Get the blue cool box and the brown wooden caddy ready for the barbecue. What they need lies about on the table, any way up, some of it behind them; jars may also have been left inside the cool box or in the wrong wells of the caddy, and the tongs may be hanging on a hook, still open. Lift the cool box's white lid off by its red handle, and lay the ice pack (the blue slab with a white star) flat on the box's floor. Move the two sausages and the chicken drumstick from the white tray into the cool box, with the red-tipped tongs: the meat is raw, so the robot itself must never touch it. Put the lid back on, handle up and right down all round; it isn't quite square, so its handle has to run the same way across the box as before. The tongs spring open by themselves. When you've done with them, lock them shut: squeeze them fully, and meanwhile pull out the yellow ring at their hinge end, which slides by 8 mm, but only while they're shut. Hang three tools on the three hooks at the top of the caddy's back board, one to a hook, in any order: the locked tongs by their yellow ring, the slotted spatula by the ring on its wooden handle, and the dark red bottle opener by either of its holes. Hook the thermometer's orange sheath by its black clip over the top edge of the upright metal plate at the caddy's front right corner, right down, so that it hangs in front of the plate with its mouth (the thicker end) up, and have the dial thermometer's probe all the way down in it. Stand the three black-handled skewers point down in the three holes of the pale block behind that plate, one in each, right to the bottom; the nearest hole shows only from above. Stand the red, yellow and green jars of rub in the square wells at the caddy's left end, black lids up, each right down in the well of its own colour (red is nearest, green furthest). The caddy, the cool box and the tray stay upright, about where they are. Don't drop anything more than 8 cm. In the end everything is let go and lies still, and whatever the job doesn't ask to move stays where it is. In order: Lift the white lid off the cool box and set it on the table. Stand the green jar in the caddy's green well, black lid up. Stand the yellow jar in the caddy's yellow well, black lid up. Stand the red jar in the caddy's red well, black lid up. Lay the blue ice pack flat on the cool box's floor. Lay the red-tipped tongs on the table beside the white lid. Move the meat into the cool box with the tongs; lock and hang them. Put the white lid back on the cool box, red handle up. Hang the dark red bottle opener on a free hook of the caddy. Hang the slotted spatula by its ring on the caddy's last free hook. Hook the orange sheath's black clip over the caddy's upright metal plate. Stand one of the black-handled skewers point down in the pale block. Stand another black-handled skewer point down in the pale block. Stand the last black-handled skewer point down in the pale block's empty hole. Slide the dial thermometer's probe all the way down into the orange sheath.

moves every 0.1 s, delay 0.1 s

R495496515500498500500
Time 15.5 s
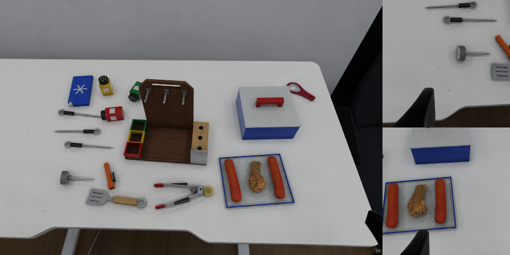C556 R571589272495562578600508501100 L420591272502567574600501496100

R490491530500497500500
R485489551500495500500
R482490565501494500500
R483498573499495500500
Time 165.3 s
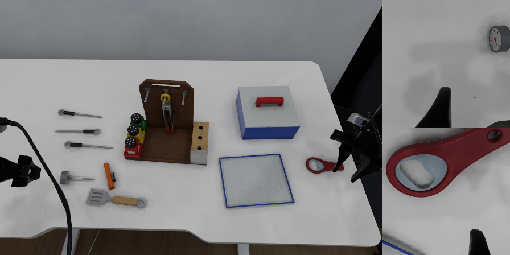C556 R591647313481592467583497444035 L411624304502594534600500496080

R500483495497458495507
R502483496497458495507
R503482499497458495500
R503482501496458495500
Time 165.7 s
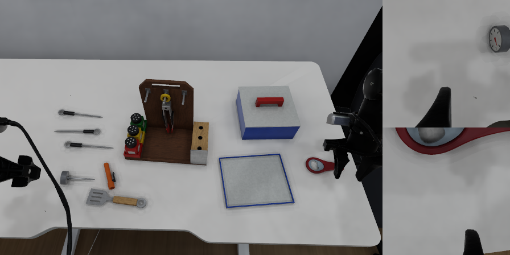C556 R591644310502592460599493488042 L411624304502594534600500496080

R503482504495458494500
R503482505495459494500
R503483508494459493500
R503483510494459493500
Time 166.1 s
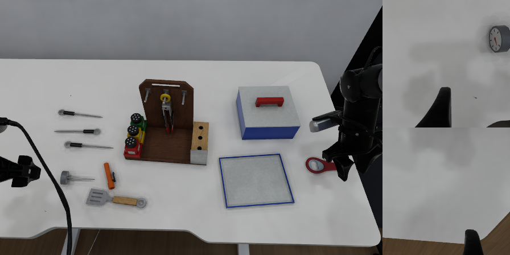C556 R592641311525589461593490536042 L411624304502594534600500496080

R502485514493460492500
R501486516493460492500
R499491520493460491500
R497496521493460491500
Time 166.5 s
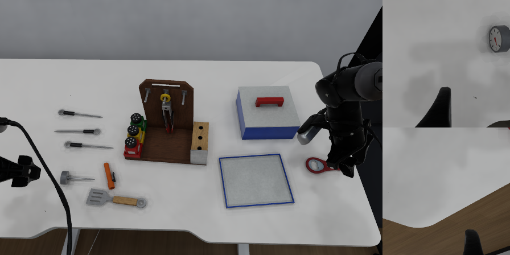C556 R593639314546583470566490574042 L411624304502594534600500496080

R492509524493460492500
R488521524492460493500
R485525521492464495500
R484524519493468497500
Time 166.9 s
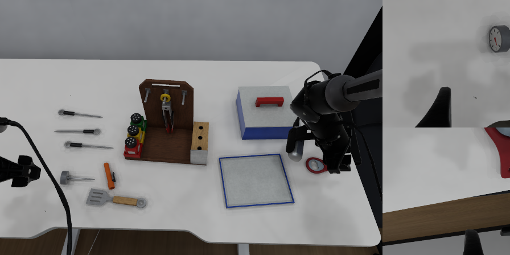C556 R591643320562577486527496596042 L411624304502594534600500496080

R489514513497480498500
R494505509499489499500
R497498506501496499500
R498496505
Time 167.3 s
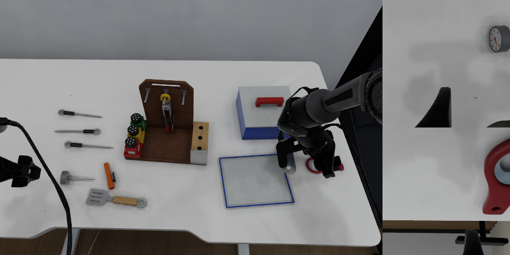C556 R588649323565576496504501600042 L411624304502594534600500496080

R498496504
R498496504
R499496504
R499497503
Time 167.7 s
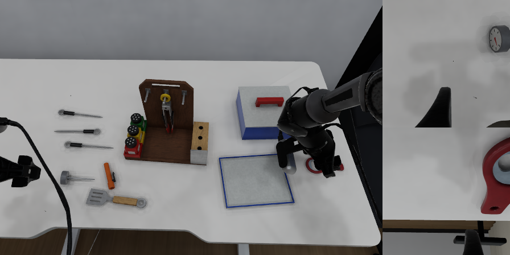C556 R588649323565576497504501600042 L411624304502594534600500496080

R499497503
R499497503
R500497502
R500498501
hold
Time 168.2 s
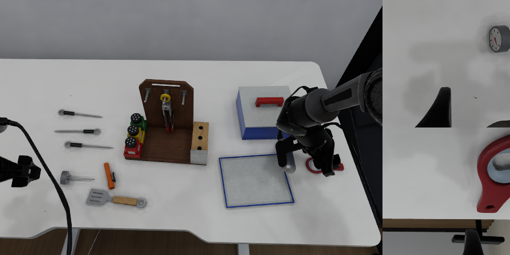C556 R588649324565576498503500600042 L411624304502594534600500496080

hold
hold
R509509500500502500500
R517519501501504499500
R521524501501504499500
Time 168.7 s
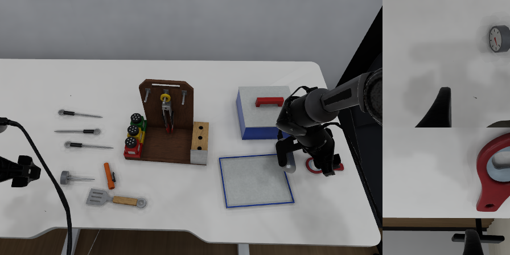C556 R589649324566575497504500600042 L411624304502594534600500496080

R521526500
R516522500
R512519500
R508514499
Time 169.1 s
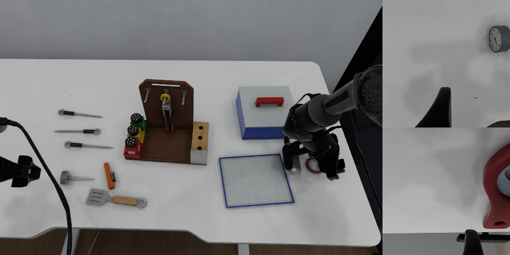C556 R595655325567574496507499600042 L411624304502594534600500496080

R504510498
R502507498
R501506497
R501506497
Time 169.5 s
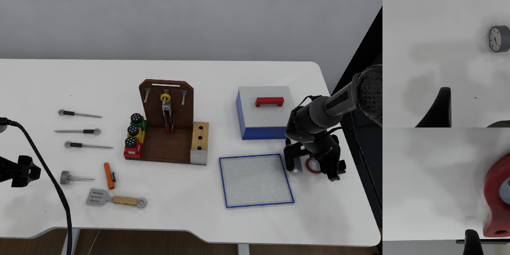C556 R596657325567574497506499600042 L411624304502594534600500496080

R501506497
R502505497499500501460
R501503498499500501460
R501501498499500500474
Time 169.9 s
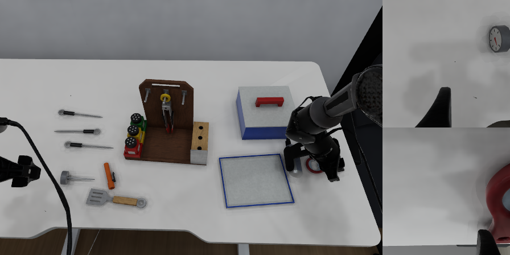C556 R596658325566575496507499600024 L411624304502594534600500496080

R500501498499500500479
R500501498499500500479
R500501498500500500479
hold
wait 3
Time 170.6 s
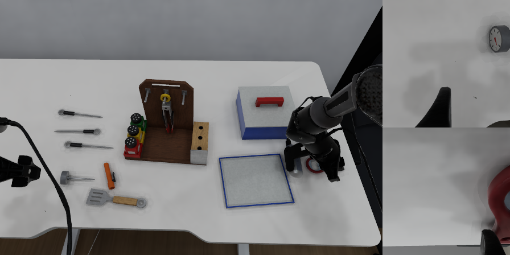C556 R597658325566575497507499600021 L411624304502594534600500496080

R500489500
R500477500
R491458500506502501490
R482441502513505502490
R469442502523510503490
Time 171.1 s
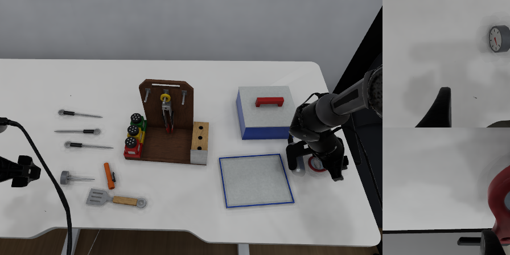C556 R596651324565576498508497600021 L411624304502594534600500496080

R457450501530514505490
R448463506534518509490
R444470512535519512490
R439475516534520515490
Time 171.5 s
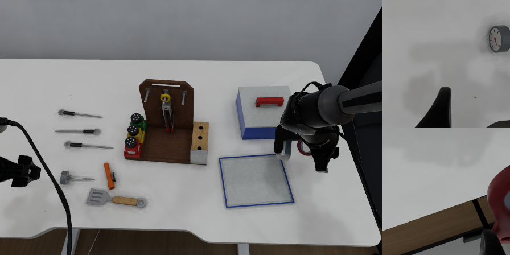C556 R582638326561578513522467592021 L411624304502594534600500496080

R434476519534520517490
R428476520533520520490
R425476518531520522490
R422477514529521525490
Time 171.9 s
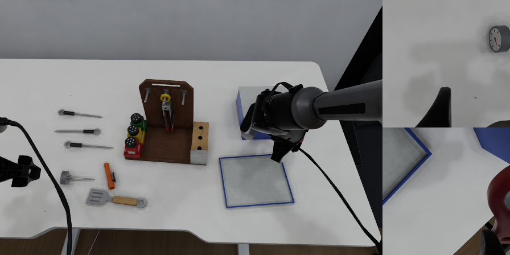C556 R560633332552580531546444568021 L411624304502594534600500496080

R420477510527521527490
R419480505523521528490
R419482501521520528490
R419483496517519528490
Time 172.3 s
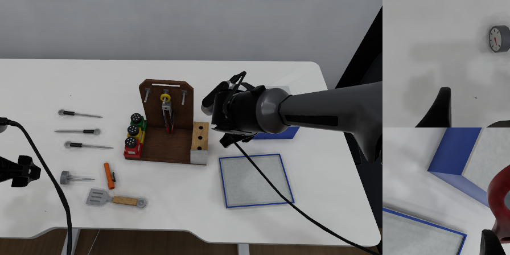C556 R534628336537581546574445538021 L411624304502594534600500496080

R419484494515518528490
R419486491512517528490
R419488489510517528490
R419493489508516526490
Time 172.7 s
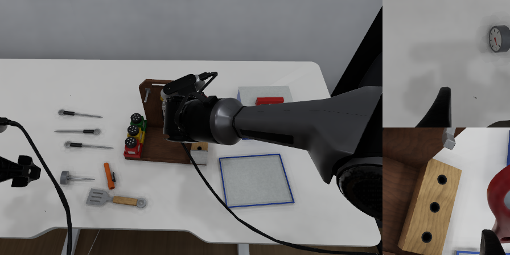C556 R507626335522581554593466514021 L411624304502594534600500496080

R419497489506514524490
R425501491504512522490
R431504492503511521490
R457504505502509514490
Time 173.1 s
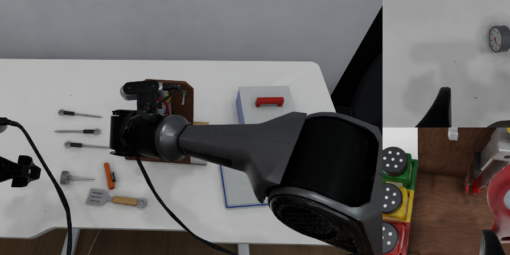C556 R480628333508581558600491498021 L411624304502594534600500496080

R480504517501506508490
R494499515501503503490
R500494511
R498491506
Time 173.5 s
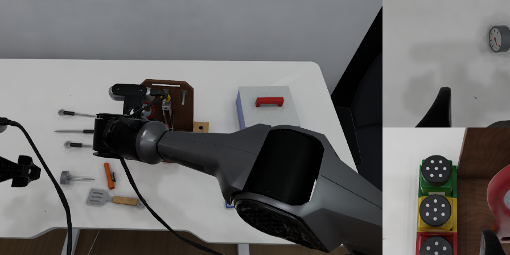C556 R473632336505581558600499492021 L411624304502594534600500496080

R497490503
R496490502
R497490501
R498491501
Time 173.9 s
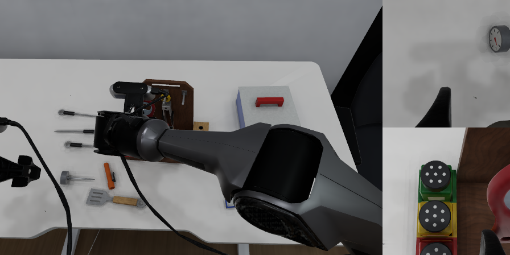C556 R472632337505581559600500492021 L411624304502594534600500496080

R499494500
R499495500
R500496500
R500497500
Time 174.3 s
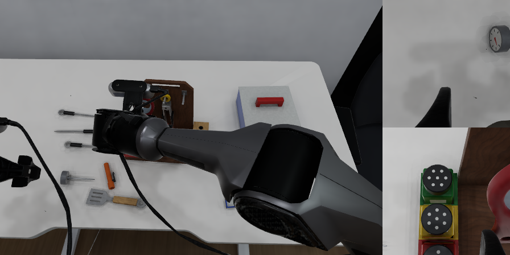C556 R472631337505581559600500492021 L411624304502594534600500496080

R500498500
hold
hold
hold
hold
